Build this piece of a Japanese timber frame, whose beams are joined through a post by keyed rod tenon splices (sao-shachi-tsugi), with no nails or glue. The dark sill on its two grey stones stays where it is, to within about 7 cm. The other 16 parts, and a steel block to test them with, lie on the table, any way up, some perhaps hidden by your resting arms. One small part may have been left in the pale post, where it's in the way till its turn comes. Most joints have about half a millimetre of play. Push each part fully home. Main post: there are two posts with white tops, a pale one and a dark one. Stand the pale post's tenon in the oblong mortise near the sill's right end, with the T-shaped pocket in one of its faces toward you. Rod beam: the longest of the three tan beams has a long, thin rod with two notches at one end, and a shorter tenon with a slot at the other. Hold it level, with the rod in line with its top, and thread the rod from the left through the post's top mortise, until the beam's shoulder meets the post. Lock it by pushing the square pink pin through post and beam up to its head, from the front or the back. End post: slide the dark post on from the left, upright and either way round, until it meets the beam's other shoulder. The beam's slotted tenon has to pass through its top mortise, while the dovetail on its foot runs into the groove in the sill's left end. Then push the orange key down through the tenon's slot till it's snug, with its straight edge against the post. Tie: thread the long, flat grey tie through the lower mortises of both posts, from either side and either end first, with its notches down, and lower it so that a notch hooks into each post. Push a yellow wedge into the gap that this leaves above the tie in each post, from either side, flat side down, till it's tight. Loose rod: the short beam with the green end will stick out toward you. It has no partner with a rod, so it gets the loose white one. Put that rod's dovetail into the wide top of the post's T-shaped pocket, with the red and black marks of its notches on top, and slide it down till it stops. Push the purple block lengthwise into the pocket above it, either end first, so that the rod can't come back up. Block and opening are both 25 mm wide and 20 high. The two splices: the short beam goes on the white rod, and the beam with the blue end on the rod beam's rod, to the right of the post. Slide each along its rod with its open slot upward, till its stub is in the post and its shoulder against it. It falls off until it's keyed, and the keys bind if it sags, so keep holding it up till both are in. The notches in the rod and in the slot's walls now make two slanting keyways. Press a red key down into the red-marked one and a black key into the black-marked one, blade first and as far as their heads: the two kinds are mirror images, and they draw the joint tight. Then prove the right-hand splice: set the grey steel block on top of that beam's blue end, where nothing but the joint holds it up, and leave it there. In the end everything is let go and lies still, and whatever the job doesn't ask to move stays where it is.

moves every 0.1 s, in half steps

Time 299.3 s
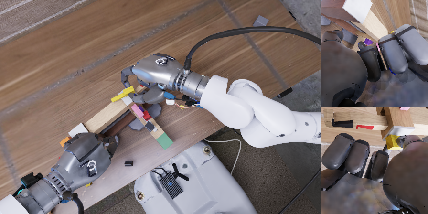C578 R478634289433571476535501406011e617614254 L458638254470585543576494565036e430580139

hold
hold
hold
R500500500500500500528
R500500500500500500528
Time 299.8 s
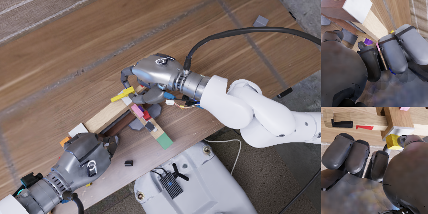C578 R478634289433571476535501406022e617614254 L458638254470585543576494565036e430580139

R500500500500500500520
hold
hold
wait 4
R518480507
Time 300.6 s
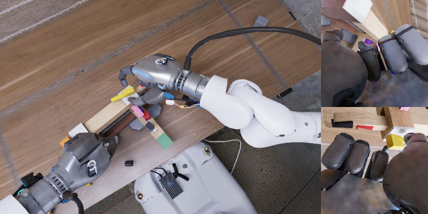C578 R478634289434571476535500406033e618614254 L458638254470585543576494565036e430580139

R535462513
R545450521499504506500
R543450520497506515500
R535476509492510530508
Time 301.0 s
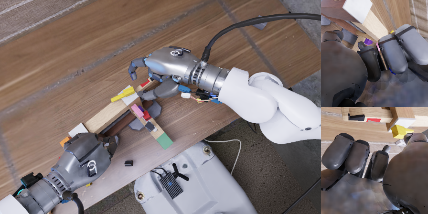C578 R485626292427564476532501405035e625612251 L458638254470585543576494565036e430580139

R526496507489516545508
R525518501484518548500
R525526503481520547500
R519526504487516533500
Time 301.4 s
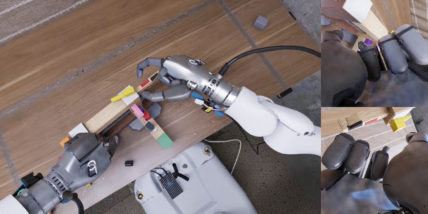C578 R489627292408535480521500402040e632621235 L458638254470585543576494565036e430580139

R515532503490510522500
R509520504495506515500e497522464
R507516505496504509500e495516475
R505506505
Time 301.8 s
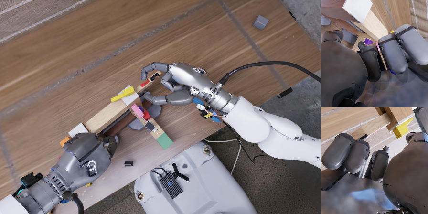C578 R490631291405525483518498402040e631625229 L458638254470585543576494565036e430580139

R503500505
R503496504
R501496504
R501496504
R501496504
R500498502
R500498502
hold
R491502498503502485489
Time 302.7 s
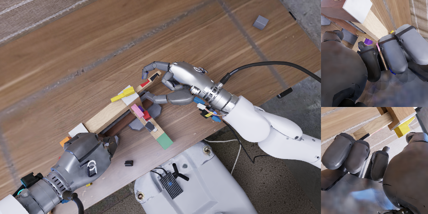C578 R490632292405527484516498401039e631625229 L458638254470585543576494565036e430580139

R483508495508502470489
R464502485510500467495
R454502483508500468500
R445502479503498483500
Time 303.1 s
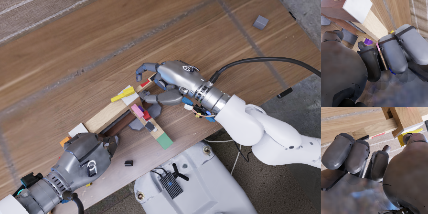C578 R484633292413547488514501401031e625625236 L458638254470585543576494565036e430580139

R445498479
R464508485
R482510493
R489506496
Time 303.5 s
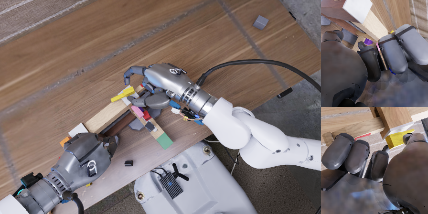C578 R478633290413547487515500401031e619626238 L458638254470585543576494565036e430580139

R493504497500500498469
R497506496500500498469
R500504498500500498491
R499504496500500500491
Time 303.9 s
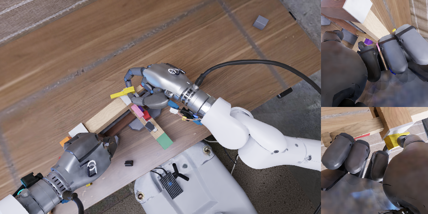C578 R477633290413548487515500401012e618626239 L458638254470585543576494565036e430580139

R499504496500500500491
R499492496
R500482498
R500474498
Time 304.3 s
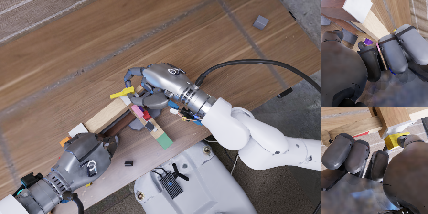C578 R477632290413548487515500401012e618626239 L458638254470585543576494565036e430580139

R500470500
R500470500
R500470502
R500480502
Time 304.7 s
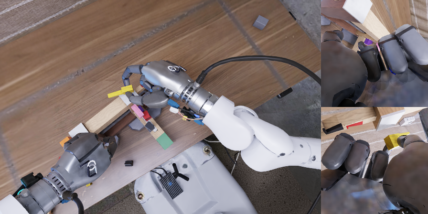C578 R477628289413548487515500401012e617626240 L458638254470585543576494565036e430580139

R500490502
hold
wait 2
R504502530493488495491 L533502511497496496500
R506506558484476493491 L566502523496494493500
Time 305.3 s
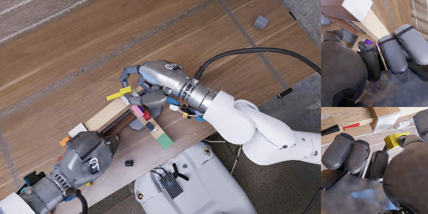C578 R477628290416549477523494403012e617623244 L461638255470586541574494567036e430581141

R517496603489474496491 L592500532496496489500
R518490615492472502491 L592500532496496489500
R535494617496474511491 L580498530496496491500
R547498617500478518491 L568498524496496493500
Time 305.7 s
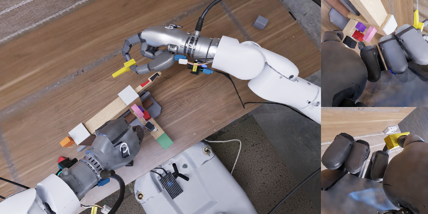C578 R480626308421543457544491411012e617615253 L477638261475590536570491571036e431586149

R568538592500490508491 L551498518
R577568564 L539498510499500496500
R578586533499502494491 L519500504
R580592520498502492491 L507498503
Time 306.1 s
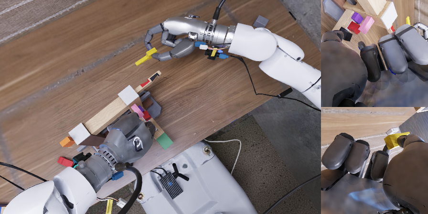C578 R494638319422543455547492412012e619613254 L482638263476590535570490571036e432588152

R558594494502498491491
R535598470505496493491
R499592439505492497491e492532473
R477588421505488497491e484536471
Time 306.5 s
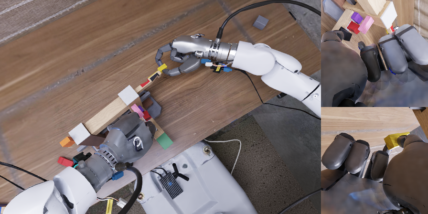C578 R499655311426548454550494414012e620616250 L483638263476590536570490571036e432588152

R468560433504490499491
R472540455502494500491
R480526472
R485520477502498500491
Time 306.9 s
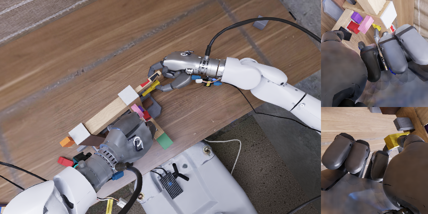C578 R494662304428550452553496416012e617620248 L483638263476590536570490571036e432588152

R493512487
R496504493
R499502496
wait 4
R493502495498498502491
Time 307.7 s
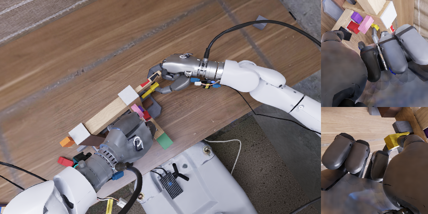C578 R493664302428550452554496416012e617620247 L483638263476590536570490571036e432588152

R488502492
R489502494498498502491
R493500497
R493500497
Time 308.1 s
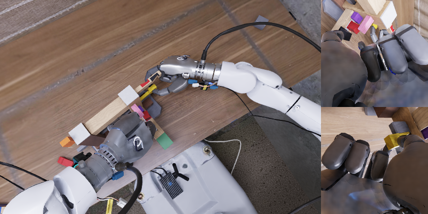C578 R492664301428549451555496416012e616621247 L483638263476590536570490571036e432588152

R493500497
R493500495
R495500495
R495498495
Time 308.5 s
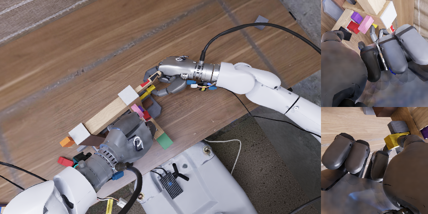C578 R491664300428549451555496416012e615621247 L483638263476590536570490571036e432588152

R495500495
R495500495
R495502495
R495502495
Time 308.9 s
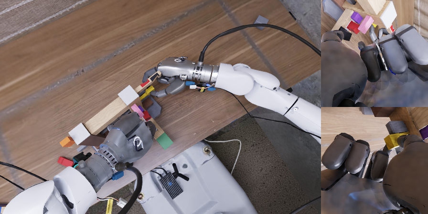C578 R490664299428549451555496416012e615621247 L483638263476590536570490571036e432588152

R492502493
R488502492
R492500493
R497500496
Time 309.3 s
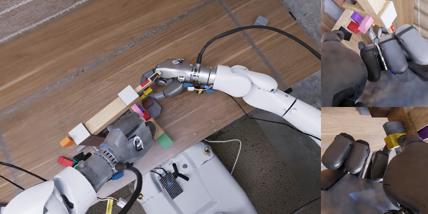C578 R488664298428549450555496417012e615622247 L483638263476590536570490571036e432588152

hold
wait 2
R500500502500500498527
R500500500500500500527
R500500500500500500519
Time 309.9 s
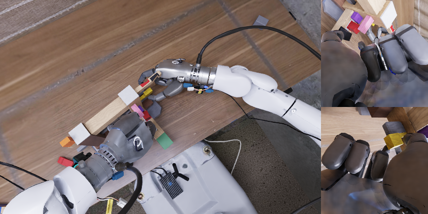C578 R488664298428549450555496417033e615622247 L483638263476590536570490571036e432588152

R500500500
hold
hold
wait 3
R517502513
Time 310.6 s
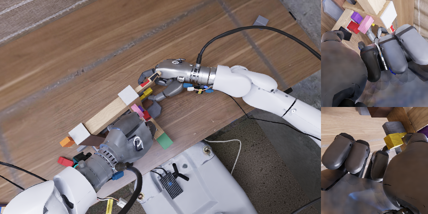C578 R488664298428549450555496417034e615622247 L483638263476590536570490571036e432588152

R536506523
R537486531500502500470
R527458531500502502470
R507478515503500504491
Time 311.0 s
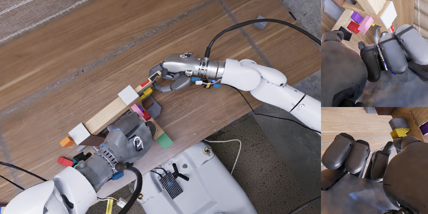C578 R494661302428548450555496416000e617620248 L483638263476590536570490571036e432588152

R494516501502500502506
R491534494500500500506
R492528493498500500505
R496510501500500500505
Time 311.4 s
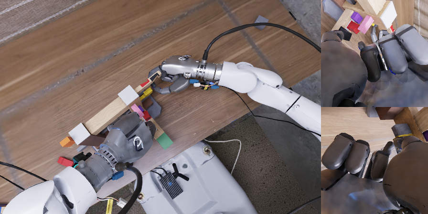C578 R493665301428548450555497416000e615621248 L483638263476590536570490571036e432588152

R498502500500500500505
R500498500500500502505
R500498500500500502505
R496498501500500500505
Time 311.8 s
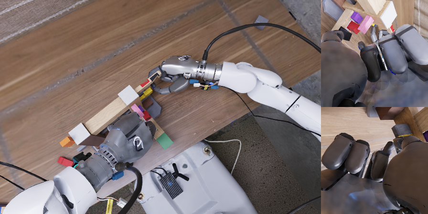C578 R493666301428548450555497417000e615621248 L483638263476590536570490571036e432588152

R494498499500500500505
R491498496500500500505
R490500492500500500505
R488500490500500500505
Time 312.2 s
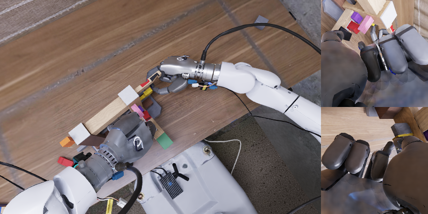C578 R491665301428548451555497416000e614621248 L483638263476590536570490571036e432588152

R487500488500500500505
R490500490500500500505
R494500493500500502505
R495500495500500502505
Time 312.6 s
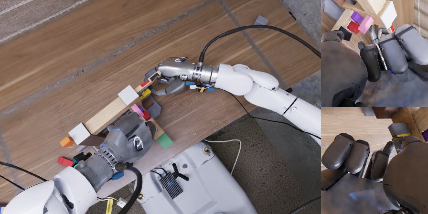C578 R490665300427548451555497416000e614621247 L483638263476590536570490571036e432588152

R494500493500500500505
R494502493500500500505
R494500493500498500505
R494500493500498500505
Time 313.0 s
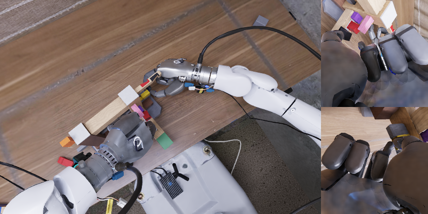C578 R489666299428548451555497416000e614622247 L483638263476590536570490571036e432588152

R494500493500500500505
R495500495500500500505
R492500493500500500505
R493500495500500500505
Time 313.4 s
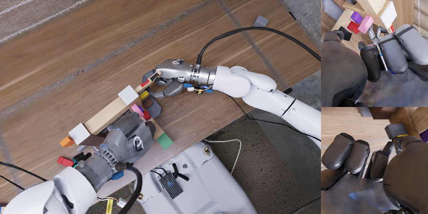C578 R488666298428549451555497416000e614622247 L483638263476590536570490571036e432588152

R494498493500500502505
R494498491500498502505
R494498491500498502505
R494498489
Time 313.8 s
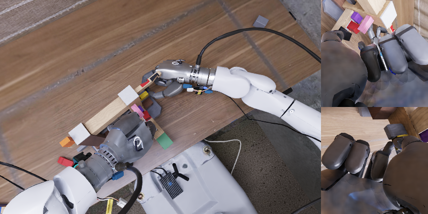C578 R488666298427548451554497416000e614622246 L483638263476590536570490571036e432588152

R493498487
R491498486
R491496486498496502500
R490496484
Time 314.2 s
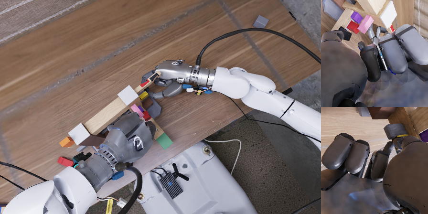C578 R488666298427548451554497416000e614622246 L483638263476590536570490571036e432588152

R490498482
R488498480
R487496478
R500500500500500500500
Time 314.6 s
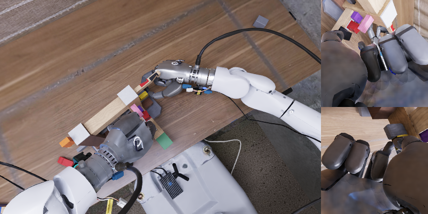C578 R487666298427548451554497416000e614622246 L483638263476590536570490571036e432588152

hold
hold
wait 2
R508492507 L502506459492496493514
R518486517 L503512418485492489514
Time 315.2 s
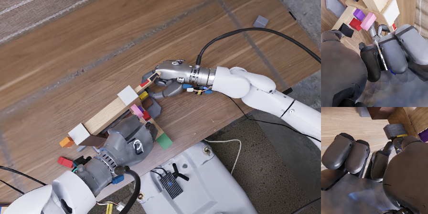C578 R488665298427548451555496416000e614622246 L484638261479592534569489572042e432588151

R524480526 L475532401483486489508
R525480532 L452544406483484489500
R519484525 L428554421483482489500
R514488519 L417556436486480491500
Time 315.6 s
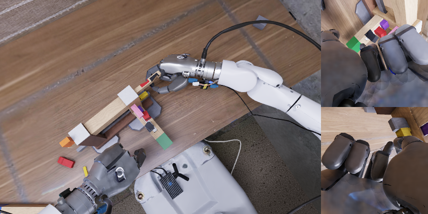C578 R492662301428548450555496417000e616620248 L475645242485597521559492580049e431582133

R509494512 L406556452489480494500
R504496509 L402556461491482496500
R504498507 L400554470493484495500
R504498507 L398556472493484497500e508516488
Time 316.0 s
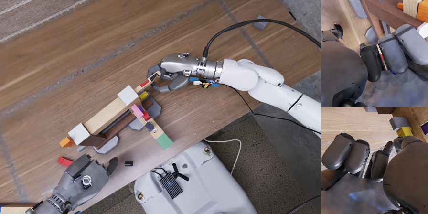C578 R492662302428548450555496417000e616620248 L458654237486598516551494586049e432579127

R502498508 L397554479493484497500e507526496
R501496506 L401550486497484496500
R501496504 L400548492498484498500
L400548492498486498500
